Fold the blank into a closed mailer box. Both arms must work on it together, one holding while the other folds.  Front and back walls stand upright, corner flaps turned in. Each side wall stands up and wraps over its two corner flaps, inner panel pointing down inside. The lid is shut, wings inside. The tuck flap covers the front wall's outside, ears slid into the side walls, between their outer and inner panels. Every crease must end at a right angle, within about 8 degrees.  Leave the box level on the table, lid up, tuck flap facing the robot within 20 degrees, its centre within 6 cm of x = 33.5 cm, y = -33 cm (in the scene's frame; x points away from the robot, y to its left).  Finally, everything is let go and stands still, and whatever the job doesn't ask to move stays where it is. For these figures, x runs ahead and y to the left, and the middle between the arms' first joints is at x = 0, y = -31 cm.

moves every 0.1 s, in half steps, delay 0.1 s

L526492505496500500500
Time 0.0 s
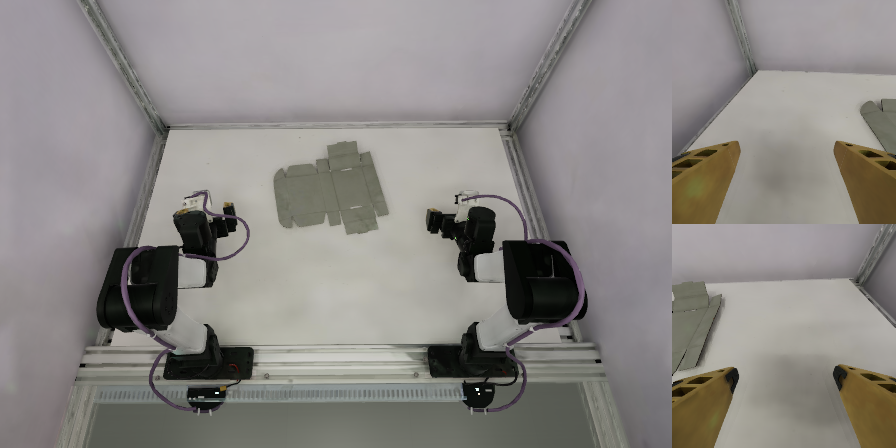C561 R575722381496549587600505502093 L409718386476536590597505524094

L551486510491500499500
L572482514488500498495
L576472519491498495495
L569488516486494497495
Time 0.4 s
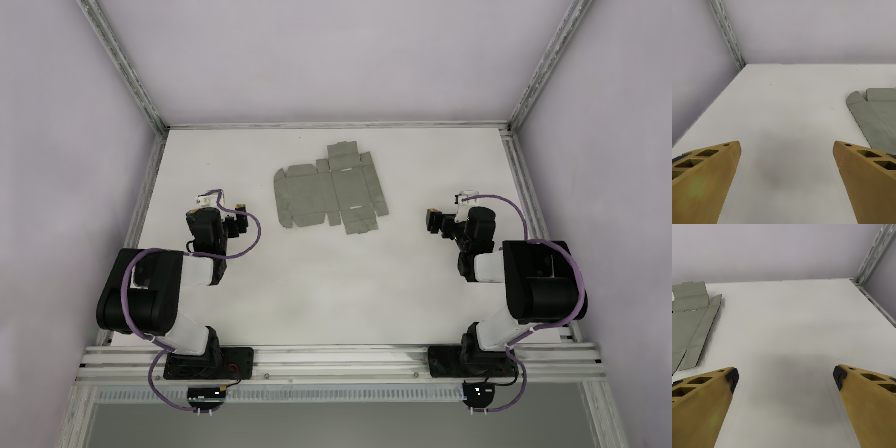C561 R575722381496549587600505502093 L419719386480542588598507519091

L564508509480494497500
L565516506478494498500
L565520506476494499500
L567518506476494499495
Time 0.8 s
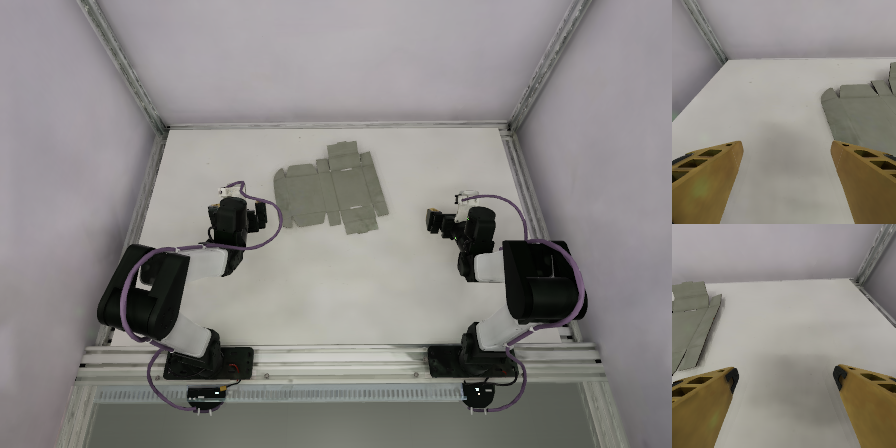C561 R575722381496549587600505502093 L432720389484550585599507515088

L566508508478494500495
L566502508482494498500
L568500508482494498500
L567504506482494498500
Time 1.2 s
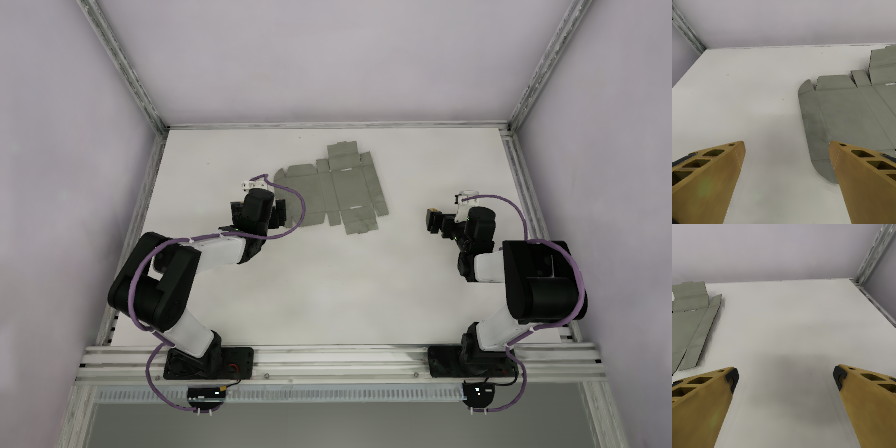C561 R575722381496549587600505502093 L446721390487558581599507512083

L569502505480494499500
L569504505480496499494
L571502504480496499494
L574506503480498497495
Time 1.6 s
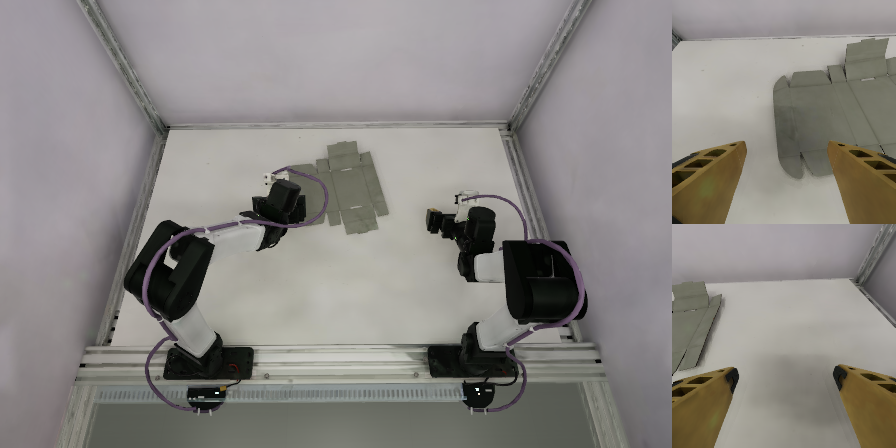C561 R575722381496549587600505502093 L459721392490564576599505509079

L575508500477500496500
L551508497482498498500
L552510495480500497500
L562512495479502496500
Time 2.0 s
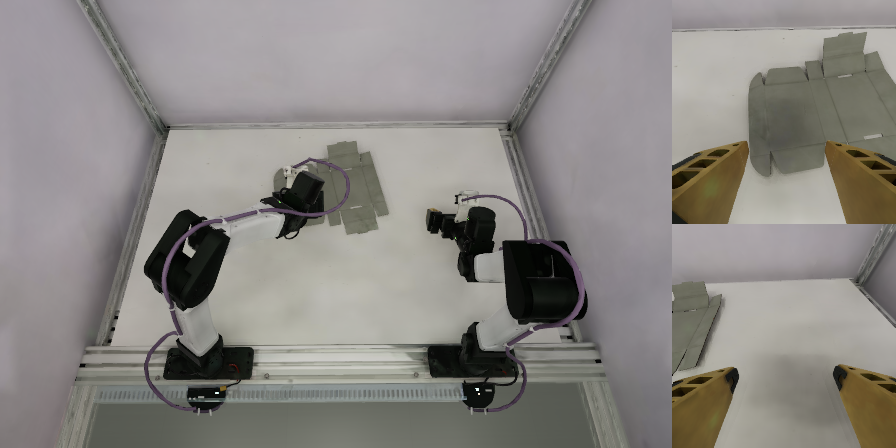C561 R575722381496549587600505502093 L471721394492570571600504507076

L582508500477504496495
L587506498477504496495
L582508495477504496495
L577510493475502497500
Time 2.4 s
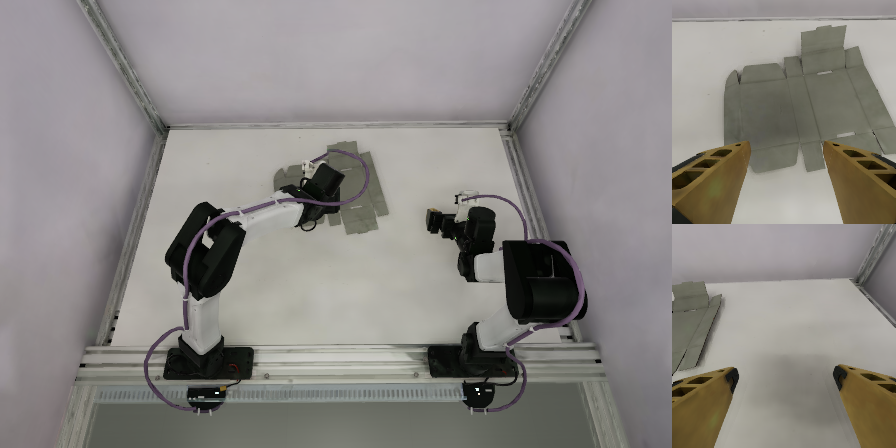C561 R575722381496549587600505502093 L483721396496575566600501504072

L560516500482498503500
L546520508490494508500
L542526507493494509500
L542528509495494509500
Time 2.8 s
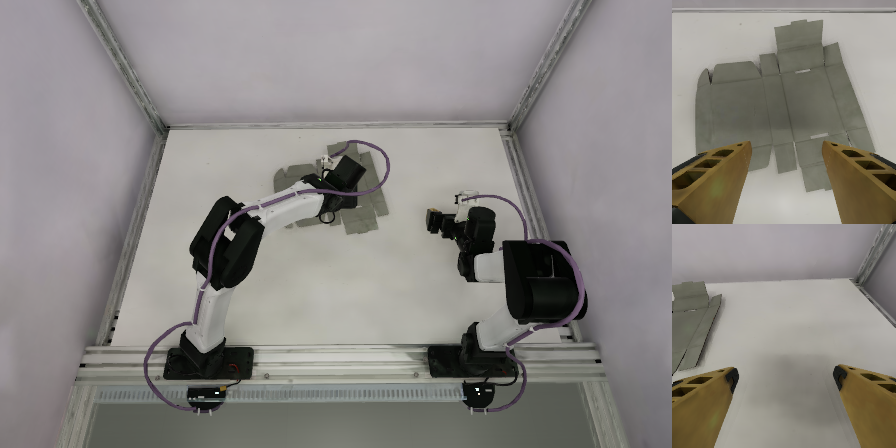C561 R575722381496549587600505502093 L495722398498579562600500503070

L544522513499494507500
L539516510500494506500
L530512510500494506500
L522510506499494509500
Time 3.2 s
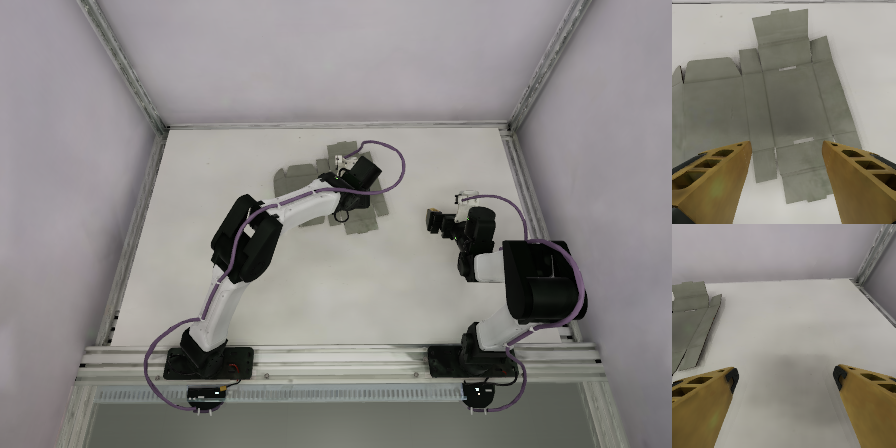C561 R575722381496549587600505502093 L503726400498579561600500503070

L516510507499494509500
L512510504499494509500
L509512501499494509500
L509512501499496507500
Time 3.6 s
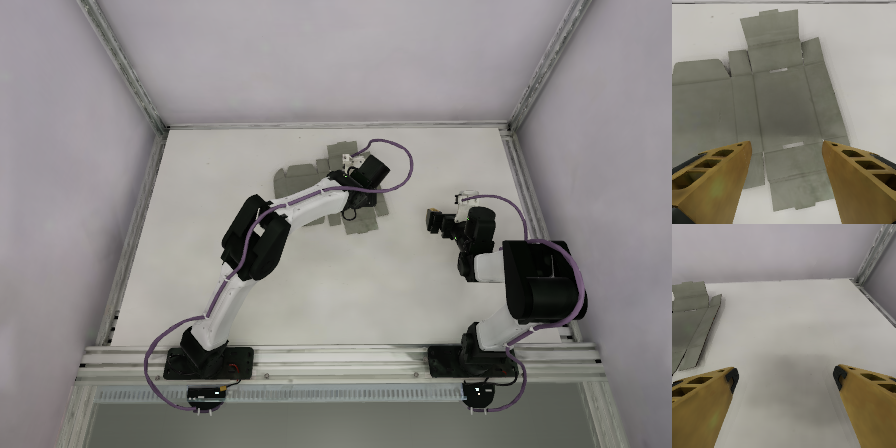C561 R575722381496549587600505502093 L507726402497579561600501504070

L510510503500496506500
L507508501500496506500
L504504499500496504500
L503502497
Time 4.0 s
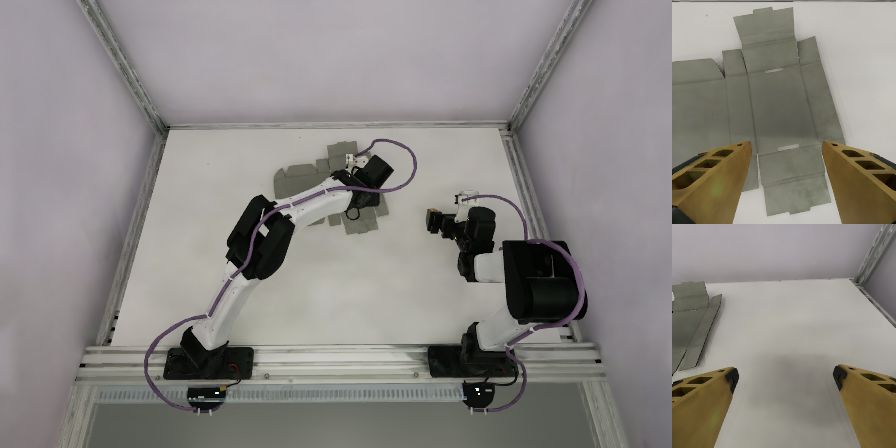C561 R575722381496549587600505502093 L509727403497580561600501504070

L500502496
hold
L500506496
L499506496
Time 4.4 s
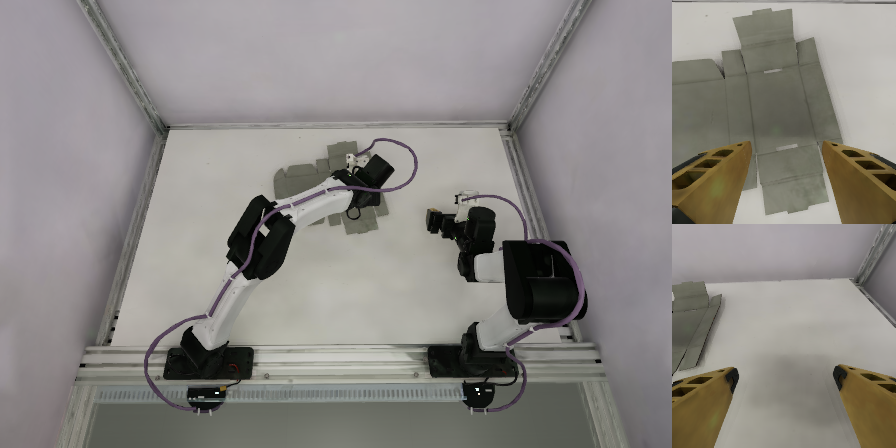C561 R575722381496549587600505502093 L509727403497580561600500504070

L499506496
L499506496
L499506496
L499506496
L499506496
L499506496
L499504496
L497502499
L496500501
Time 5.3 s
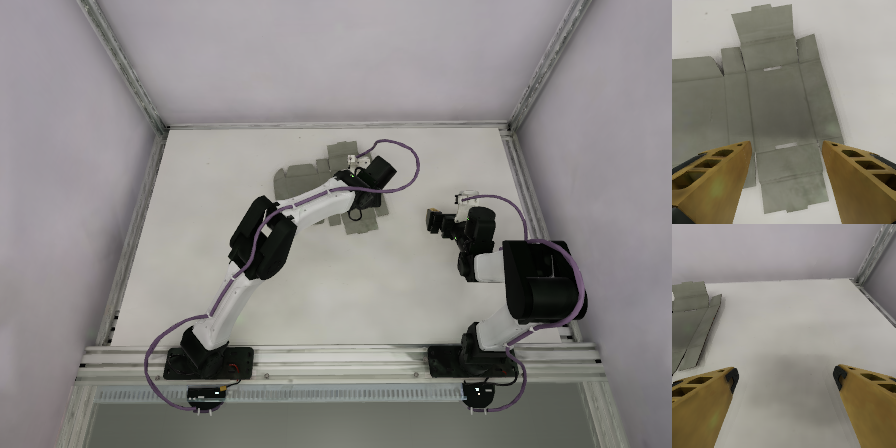C561 R575722381496549587600505502093 L510728402496580560600502504070

L494498502
L494500502
L496500501
L495522515501500497500
L494544528504502494500
L497558529502502495493
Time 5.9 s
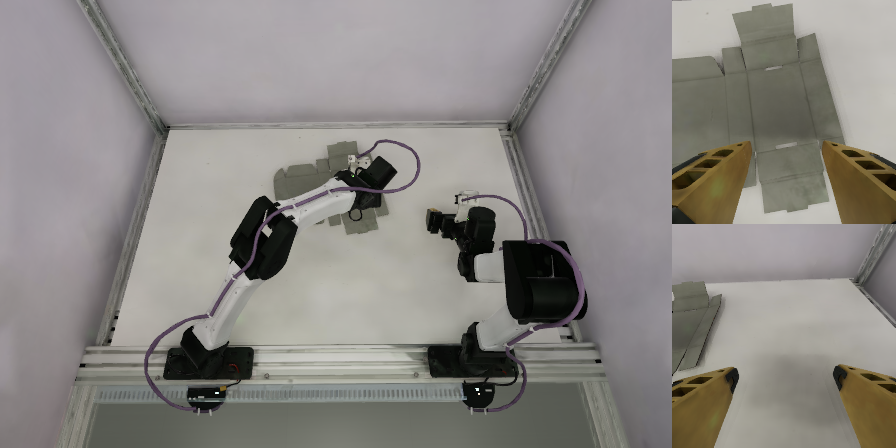C561 R575722381496549587600505502093 L510728402496580560600502505070

L499568524500504494493
L496566523498504494492
L496558521499506496500
L497542519499506496500
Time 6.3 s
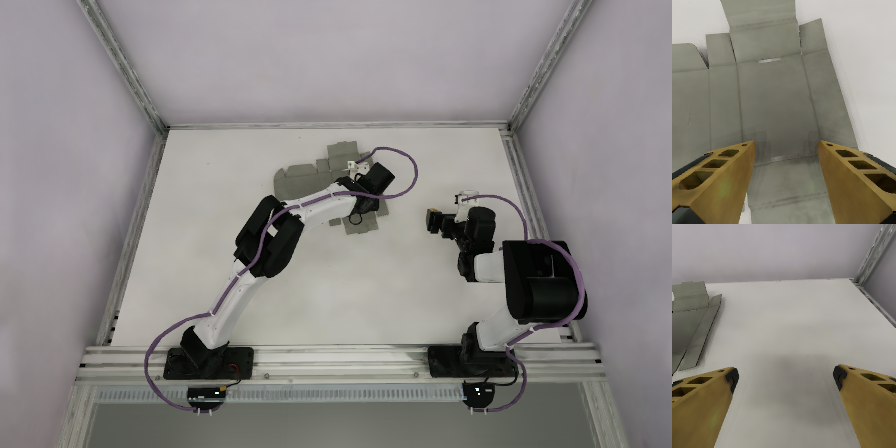C561 R575722381496549587600505502093 L510736405496579561600501506061

L496532512499506498500
L497524508500504500500
L494524507
L493530505
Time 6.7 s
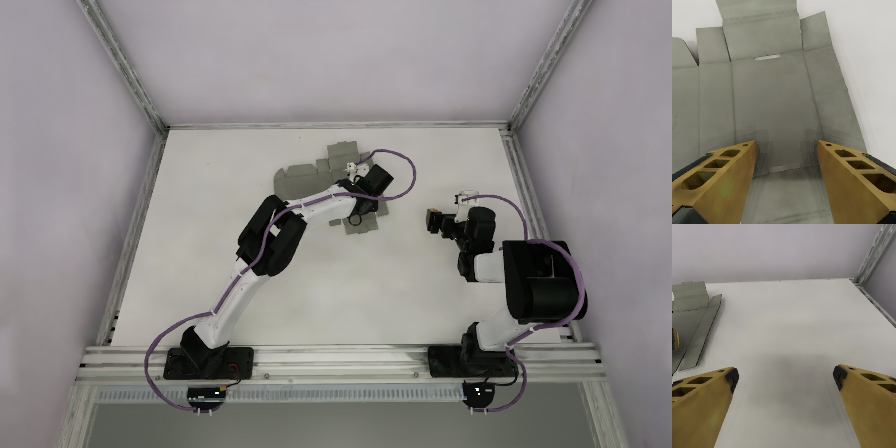C561 R575722381496549587600505502093 L510739406496579561600500506060

L493532505
L491534504
L491534504
L491534504
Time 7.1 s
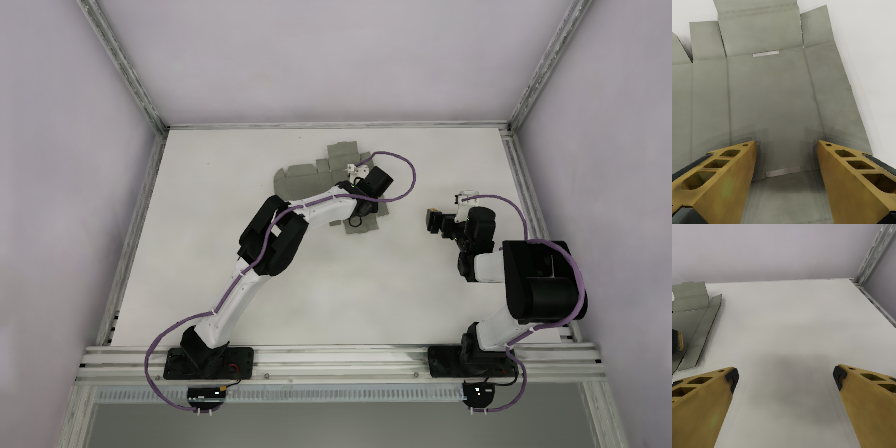C561 R575722381496549587600505502093 L511741406497579562600500506060

L488538503
L488544503495504504500
L487542499494504507500
L485538495492504507500
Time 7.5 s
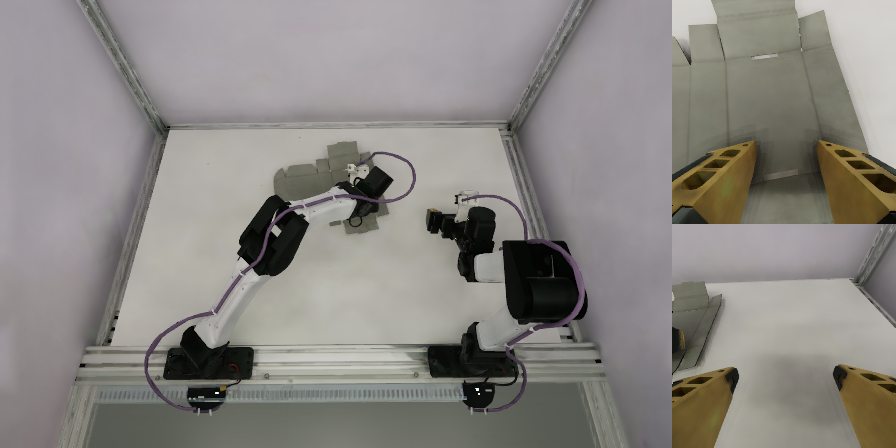C561 R575722381496549587600505502093 L511741407497578563600499506060

L485538495492504507500
L485538495492504507500
L485538495492502507500
L485538495492502507500
L485538495492502507500
L485538495491504506500
L485538495491504506500
L487538494491504506500
L487538494491502506500
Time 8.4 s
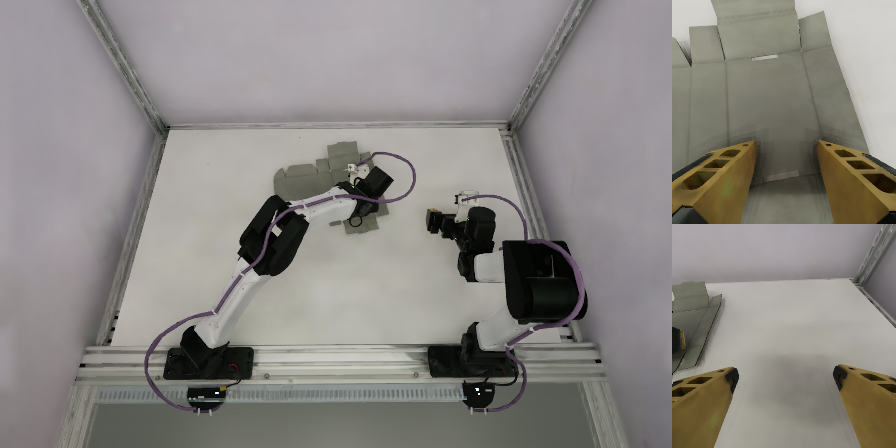C561 R575722381496549587600505502093 L511741407497578563600500505060

L487538494491502506500
L487538494491502506500
L486538493491504506500
L486538493491504506500
L486516493490502506500
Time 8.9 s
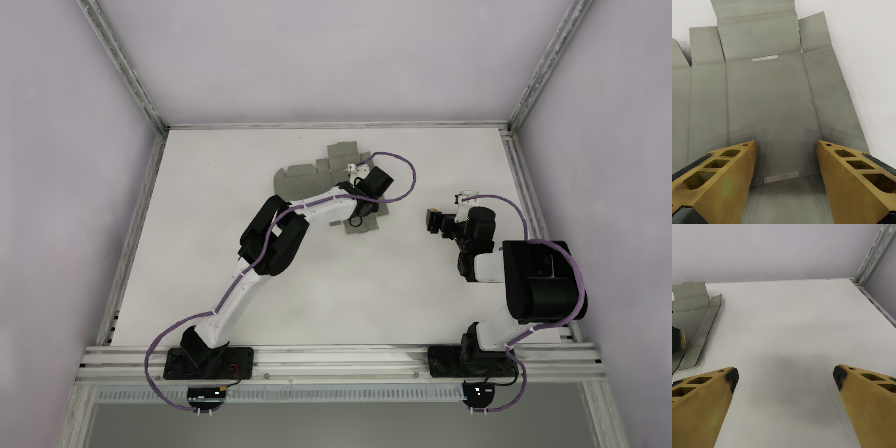C561 R575722381496549587600505502093 L511741407497577563600500505060

L486494493490502506500
L491484493494508500500
L493472494501514493500
L491478488502520495500
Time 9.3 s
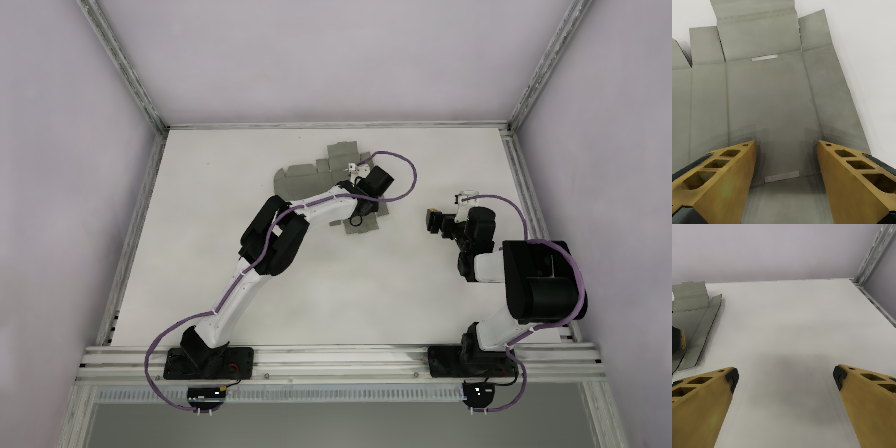C561 R575722381496549587600505502093 L511741407496578563600501505060

L488480481500522496500
L485482474499530496500
L481486464497536499500
L481488458496540500500
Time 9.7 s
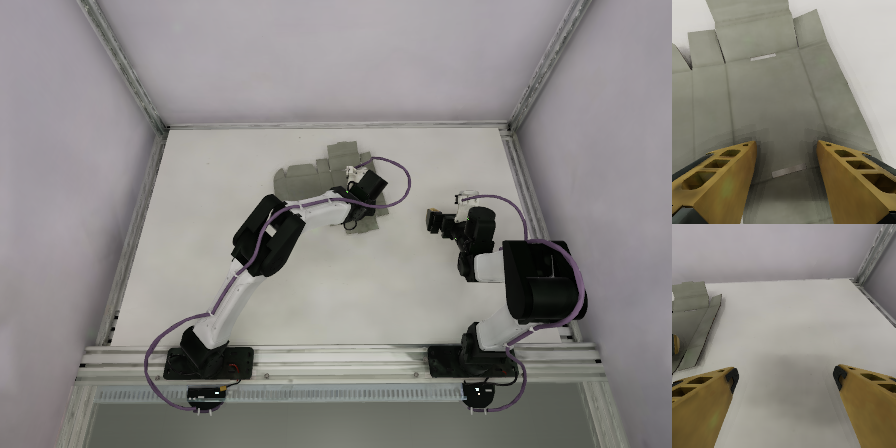C561 R575722381496549587600505502093 L509741405502576565600500496060

L483488457496544500500
L491488467496534500500
L490490465494534500500
L492494464494534502500
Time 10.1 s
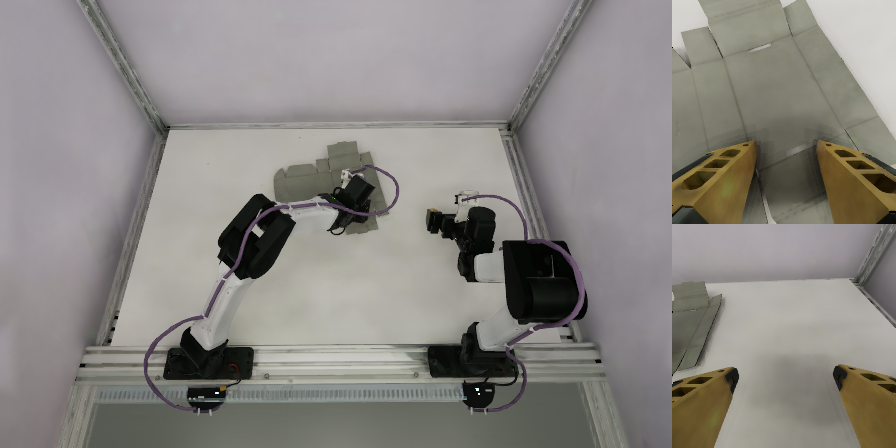C561 R575722381496549587600505502093 L507741401511576564598501482060

L488494459494534502500
L492498462493528503500
L492504469491522504500
L493510471489516504500
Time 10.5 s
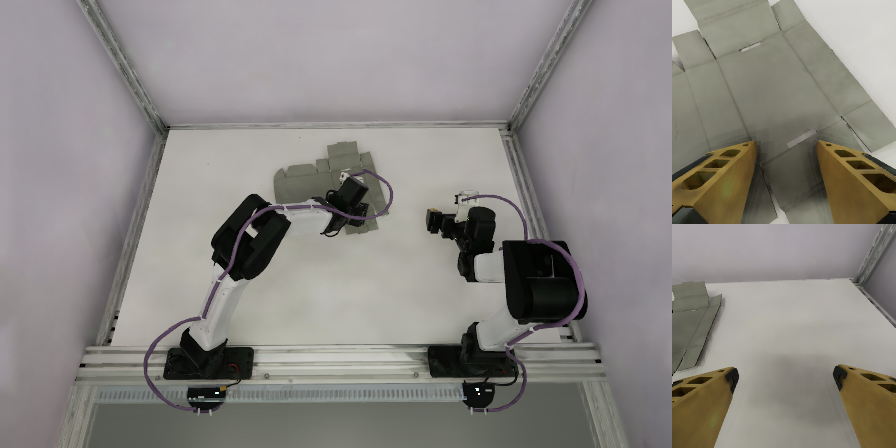C561 R575722381496549587600505502093 L506741400517576563596501473060

L490516470487514505500
L489520468487512505500
L489520468487512505500
L489520468487512505500
L489520468487512505500
L489520468487512505500
L489520468487512505500
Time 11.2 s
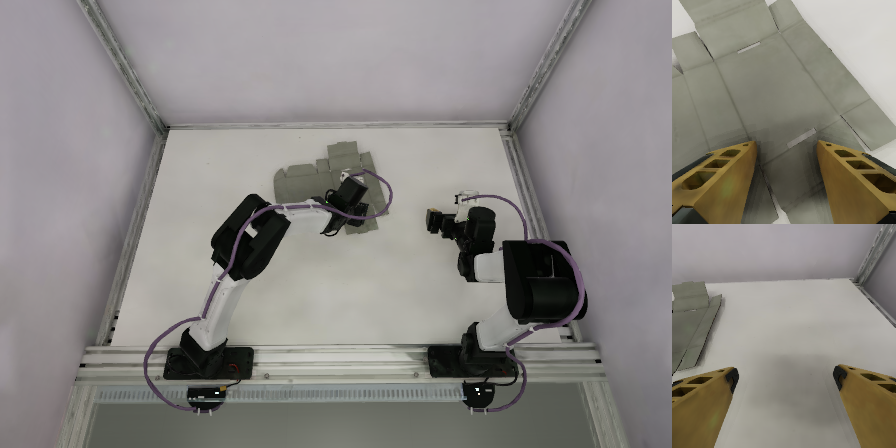C561 R575722381496549587600505502093 L506741400518576563596501471060

L490518470487510505500
L491518471487508505500
L490518476490504506500
L491516478489502504500
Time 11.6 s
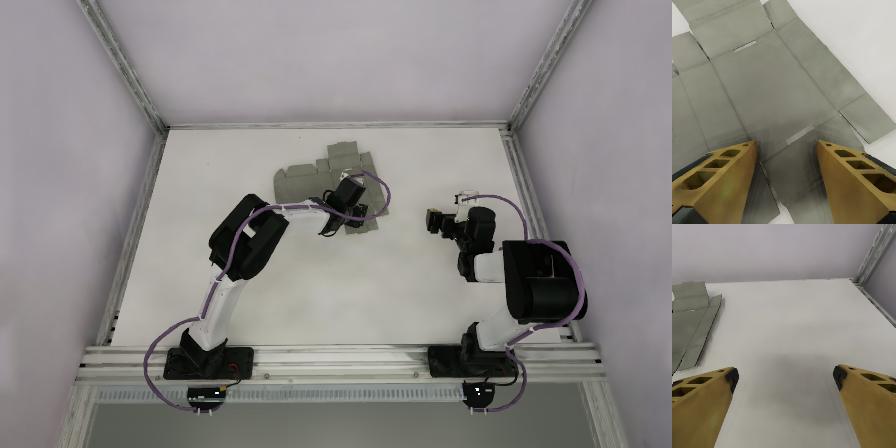C561 R575723381496549587600505502093 L506741399520576562595501468060

L489516478489502504500
L489516478489500504500
L491518478489502504500
L491516478489500504500
L489516478489500504500
L489516478489500504500
L489516478489500504500
L489516478489500504500
L489516478489500504500
L488516481489500504500
L489516483491500506500
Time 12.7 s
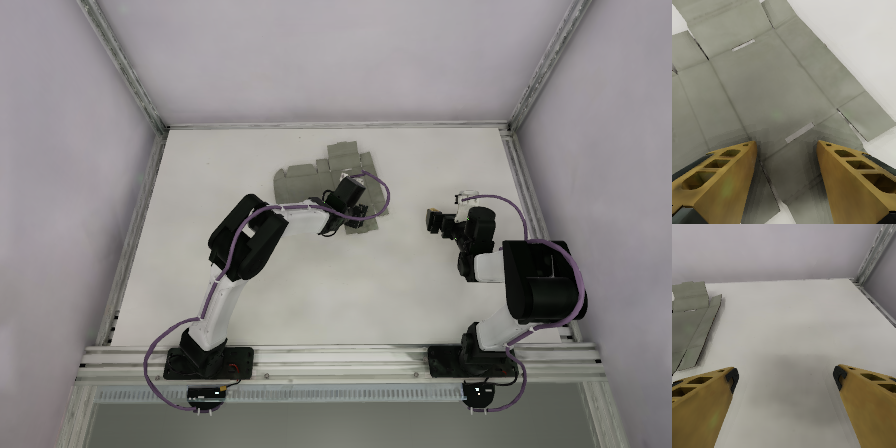C561 R575723381496549587600505502093 L506741398521577561594501467060

L490516487493498505500
L491516488493498505500
L490516491493498505500
R496480517500502500500 L487496484492498507500
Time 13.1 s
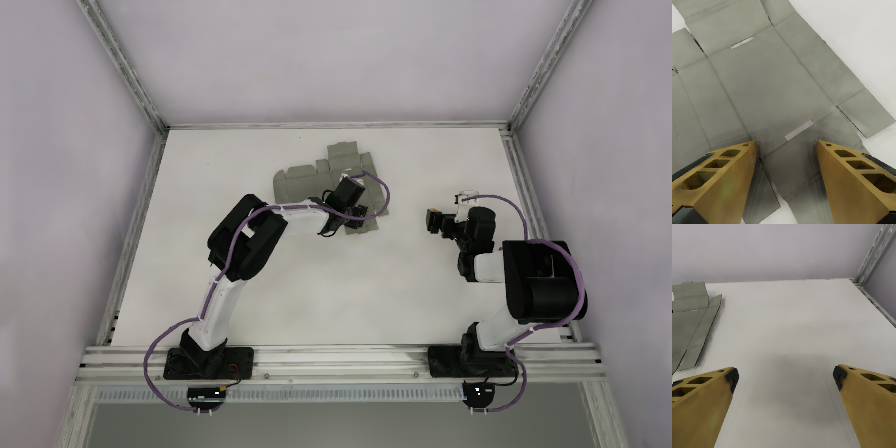C561 R575723381496549587600505502093 L506741398521577560594501466060

R492460533502504499500 L486476475488498509500
R487452548500504500500 L489460478492496507500
R483448554 L497442488500496504500
R469482542494492500500 L496436489511508500500
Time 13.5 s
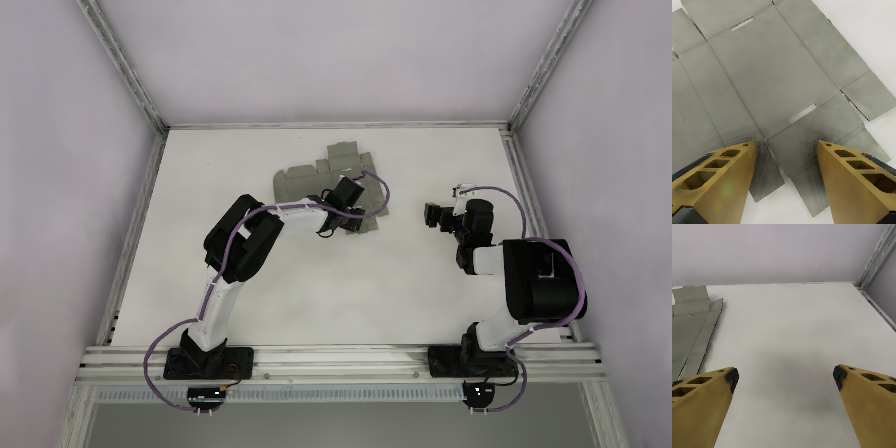C561 R574719386496549587600504503093 L503741393517583554594503466060

R454516529487480501500 L491430484523522497500
R450528526486474501500 L483422479527532498500
R446528526487472501500 L484414487532536498500
R447510530494472500500 L490406497535538497500
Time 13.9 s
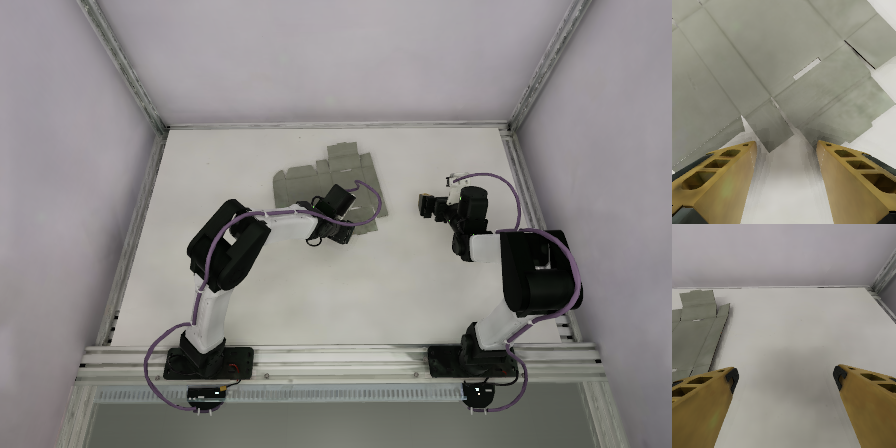C561 R569719392490551585600505508093 L495741381516587547589507456060

R445498535500472500500 L499394503539540495500
R449498533499474498500 L495396504537538496494
R452502530497476499500 L493400505533536497494
R458502523497478499500 L495412509529528497500
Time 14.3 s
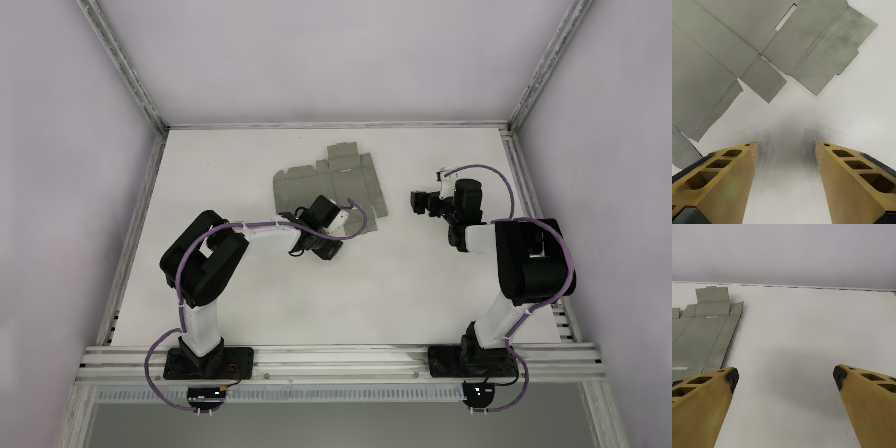C561 R564719396481552583598505519093 L488739370519589542577513437056

R456502524497478499500 L495412509531530496500
R453506527497476499500 L495408509534532493500
R448506531497474499500 L493400505538536492500
R446506532497472499500 L497394508539538491500
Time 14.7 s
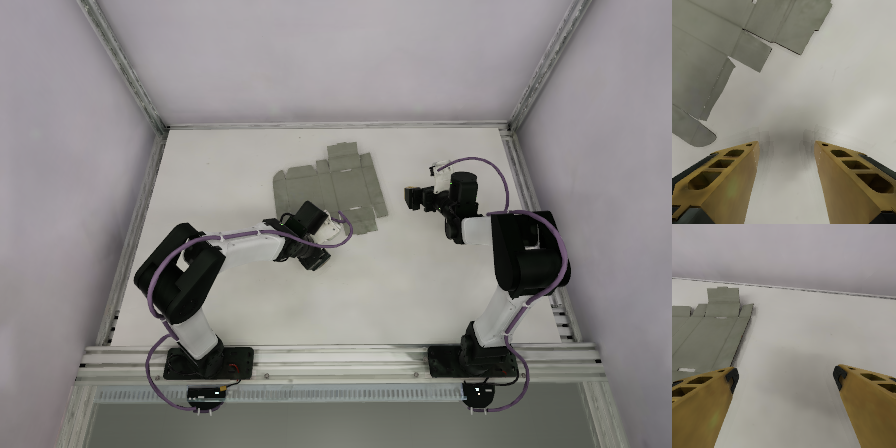C561 R559719401474552582596505527093 L482736361521591537564516425054

R445504530496472500500 L497396508539540491500
R445504530495472498500 L495400504540540493500
R445508529495472498500 L492404501538542493494
R444512527495470498500 L491406499536542494494
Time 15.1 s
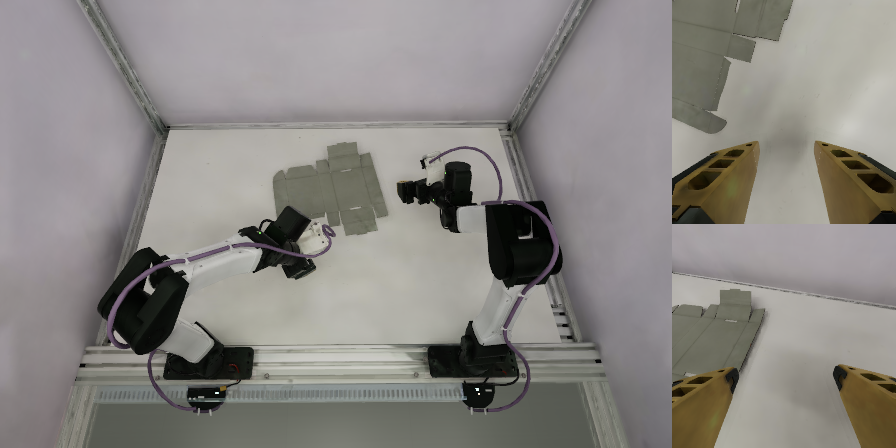C561 R554719407466552579593505537093 L476729353526590536547521414053

R445514524493470499500 L490408497536542494500
R445514524493470499500 L489410494537542496500
R443512525493470499500 L487412490535542497500
R442512523493470499500 L486414491535542497500
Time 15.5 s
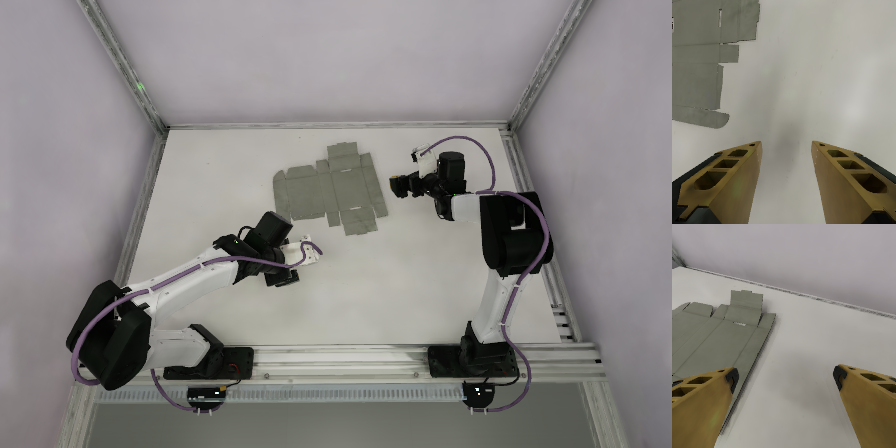C561 R548719412457552574588505547093 L470723345531589533527525407049

R442514521493470499500 L483416490533542497500
R444516520493470499500 L481418486534542499500
R444518520493470499500 L499426507535530495500
R445518520491470499500 L513436527533518491500
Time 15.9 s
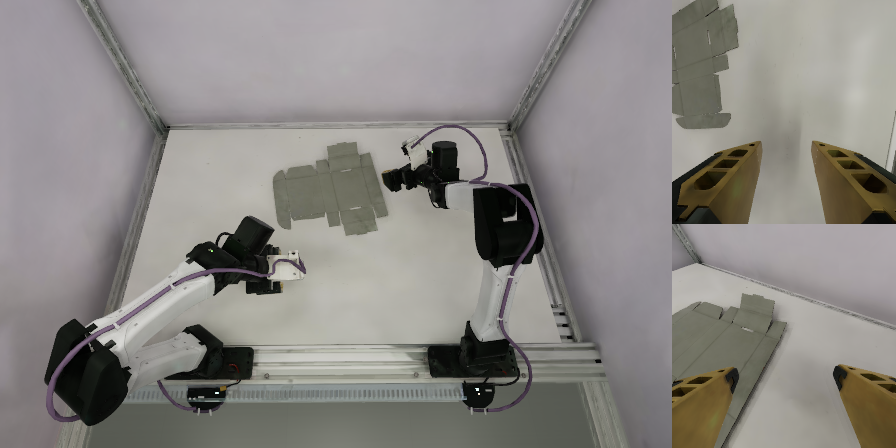C561 R542719418450553568582504557093 L464717336534589530507530405049

R445518518491470499500 L521444543530508488500
R445518518491470499500 L524446549529502486500
R442520517491470499500 L525444552530500484500
R441522515491470499500 L526444554530498484500
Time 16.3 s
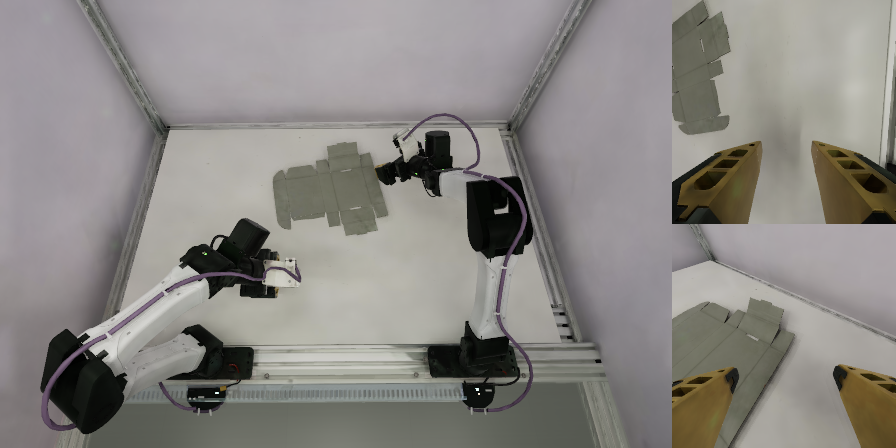C561 R536719424443553562575504566093 L463716334535589528500530405049

R442524512488470498500 L526444554530498484500
R444524511488470498500 L526444554530498484500
R446524511488470498500 L526444554530498484500
R450526505488472498500 L526444554530498484500
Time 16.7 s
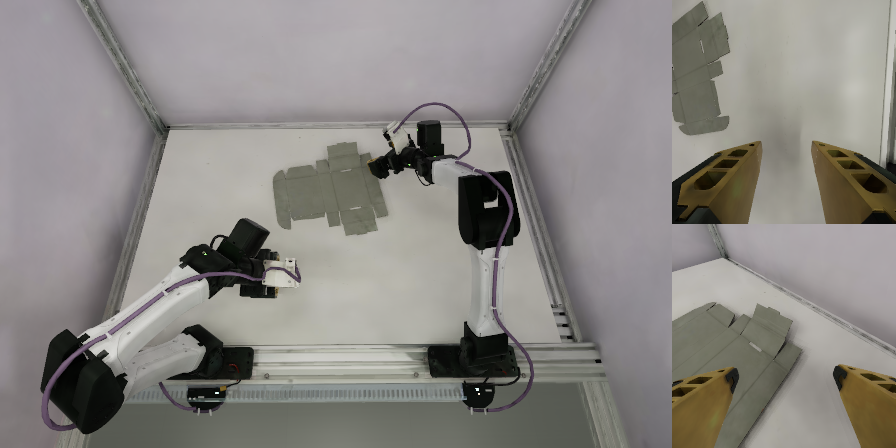C561 R530719430436554556567503574093 L463716334535589528499530405049

R456528498488476498500 L526444554530496484500
R462528491487478499500 L526444554530496484500
R466526490487480501500 L526444554530496484500
R467524494489482500500 L526444554530496484500
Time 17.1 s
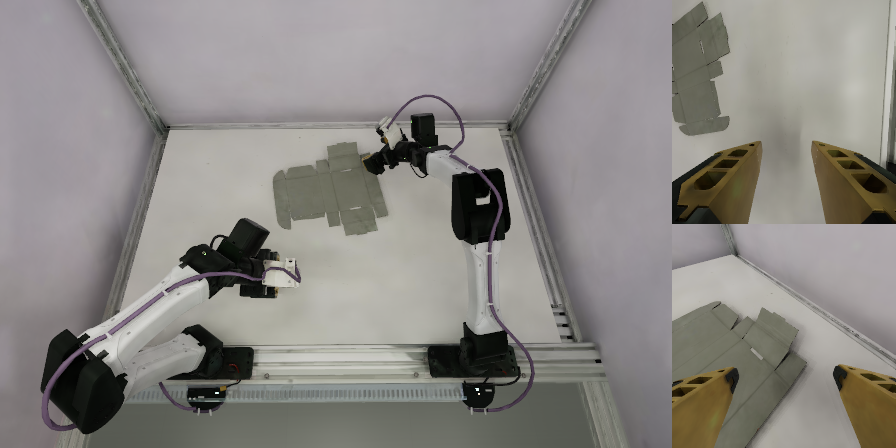C561 R526720433433555550561504579093 L463716334535589528499530405049

R467522494489482500500 L525444552530496484500
R467522494489484500500 L526444554530496484500
R470522488490486502500 L525444552530496484500
R477522485490488502500 L525444552530496484500
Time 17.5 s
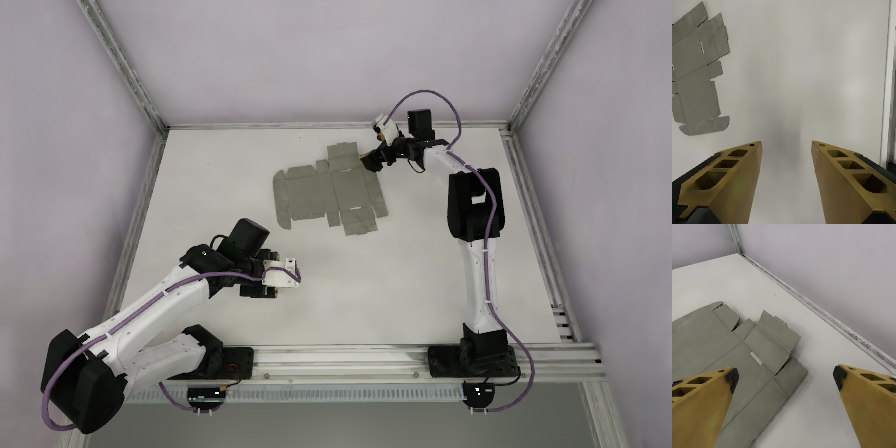C561 R524720435431555546557504582093 L463716334535589528499530405049

R481520486492490501500 L525444552530496484500
R484518487492492501500 L525444552530496484500
R484516487494492500500 L525444552530496484500
R484516487492492501500 L525446552528496484500
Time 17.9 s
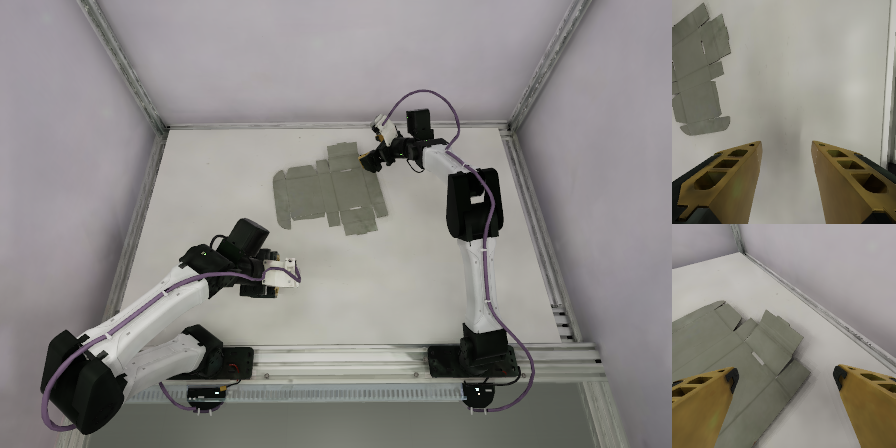C561 R523720435430556545556504582093 L463716334536589529499531405049

R485516489494492500500 L524452549525496486500
R485516489492492501500 L518462540522496489500
R485516489494492502500 L513470533517498493500
R485516489494494502500 L512474530517498493500
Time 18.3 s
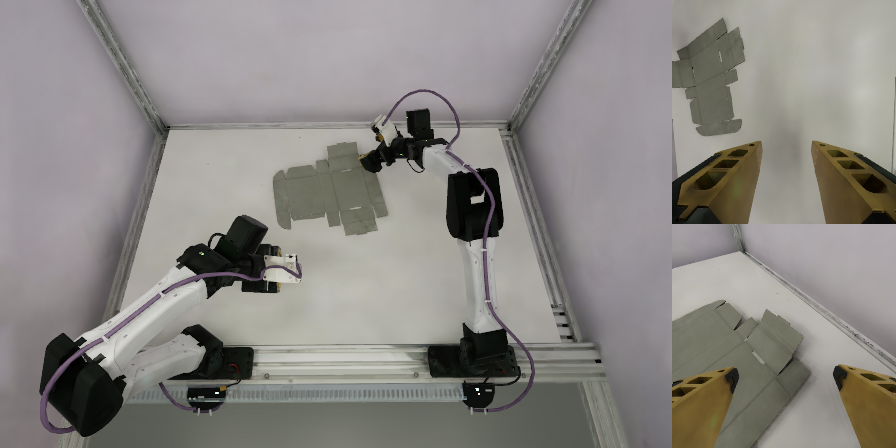C561 R523720435430556545556504583093 L465713337538586533500536407049

R485518489494494502500 L512474530515498494500
R485518489494494502500 L512474530515496494500
R485518489494494502500 L512474530515496494500
R485518489494494502500 L512474530515498494500
R485518489494494502500 L512474530515498494500
R485518489494494502500 L512474530515498494500
R488516492494494500500 L512474530515496494500
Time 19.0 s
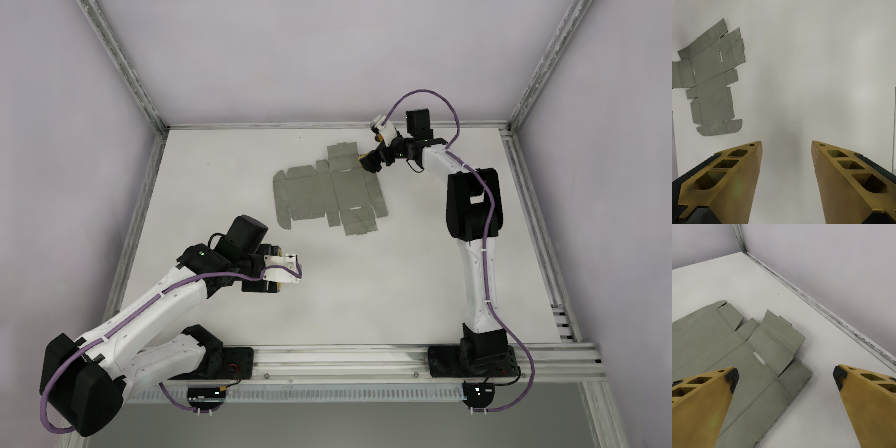C561 R523721435429556543555505583093 L465712337538586533500536407049

R493510494 L512474530515496494500
L512474530515496494500
R500496500 L512474530515498494500
R500494500 L512474530515498494500
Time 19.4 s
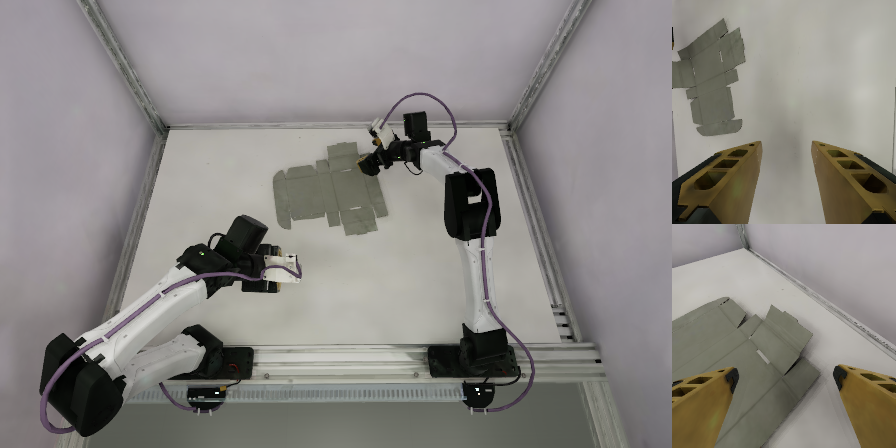C561 R522723434429557541554507584093 L465712337539586534500536407049

R500494500 L510478526513498495500
R500494500 L507482523511498496500
R500496500 L506484521511498496500
R500494500 L506484521511498496500
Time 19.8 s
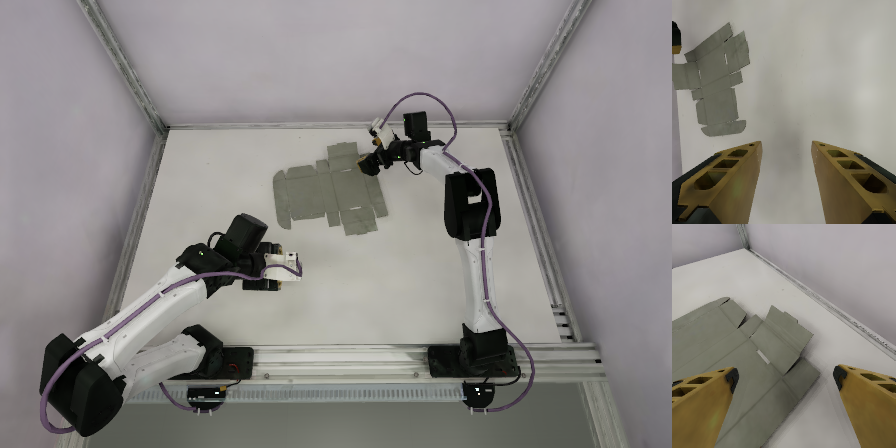C561 R522723434429557541554507584093 L466711338539585535501538407049

R500494500 L508484520511498496500
R500494500 L506484519509498496500
R500494500 L506484519509498496500
R500494500 L506484519509498496500
R500496500 L507484519509498496500
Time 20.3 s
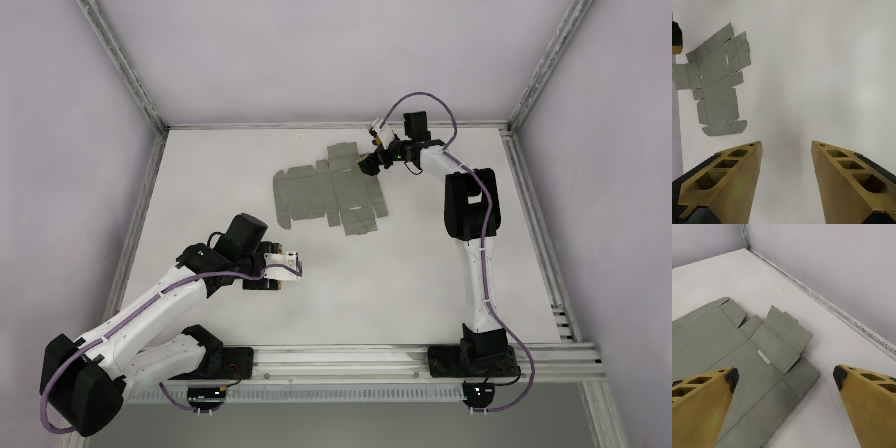C561 R521723434429557541554507584093 L466711339539585535501538408049

L507484519509498496500
L507484519509498496500
L507484519509498496500
L507484519509498496500
L507486517509498496500
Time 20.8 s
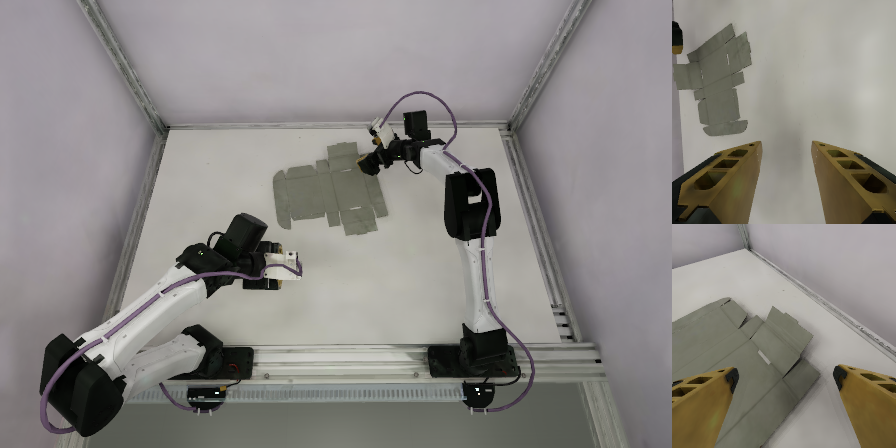C561 R521722434428557541553507584093 L466711339540584536501539408049

L505490513507498497500
L503496507
L501498504
hold
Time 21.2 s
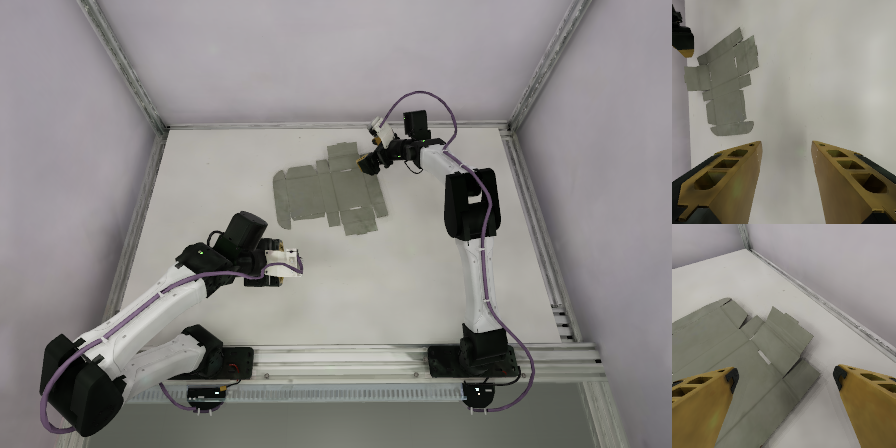C561 R521722434428557540553507584093 L467709341540583539502542409049

hold
hold
R494506517504506499500
R489512532507510497500
R481522533506510498500
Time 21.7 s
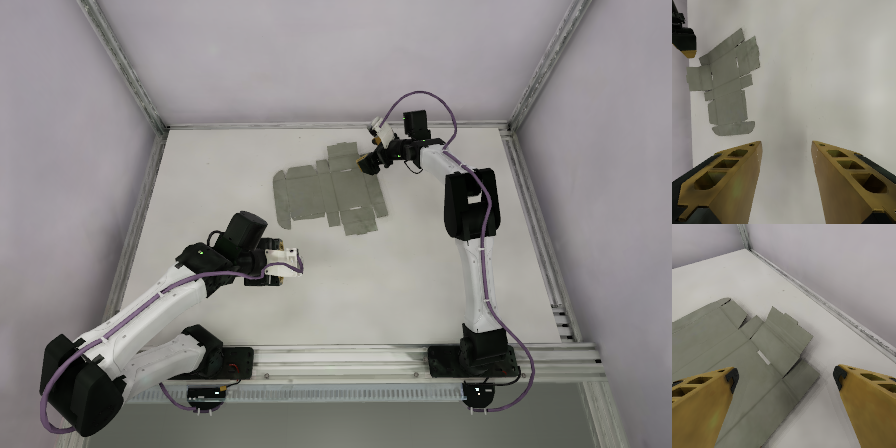C561 R521723434428557541553507584093 L467709341540582540503543410049

R473526530503508497500
R470522527504508499500
R468516528504506499500
R472518522500508500500
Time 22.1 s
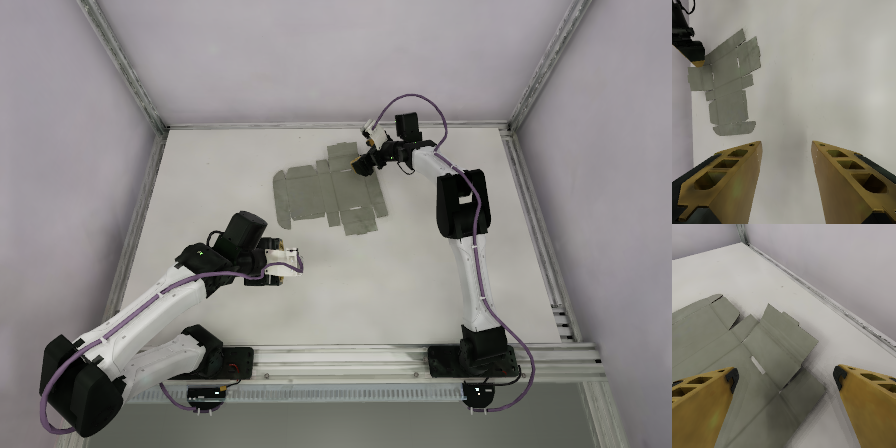C561 R517728437429558540553506584093 L467709341541582540503543410049

R474524521497508499500
R477528518495508498500
R477526518495508498500
R484520513495508498500
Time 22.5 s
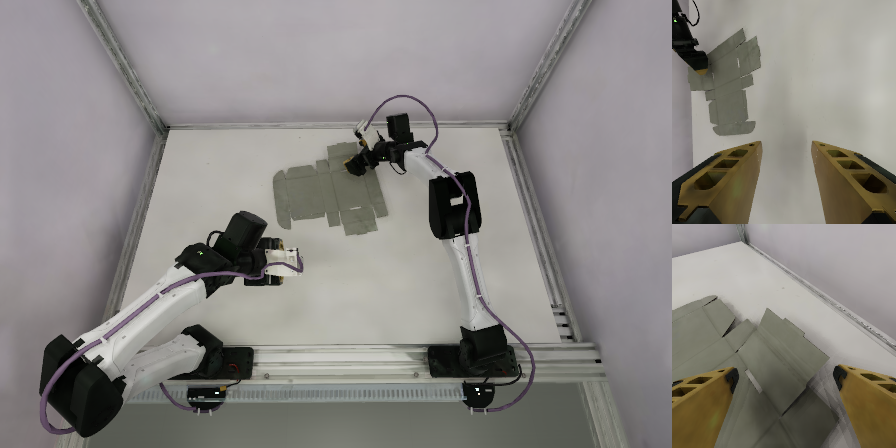C561 R512731440428557540553506585093 L467709341541582540503543410049

R487516511495508498500
R490514513497508499500
R491514514497508499500
R489518511497508497500
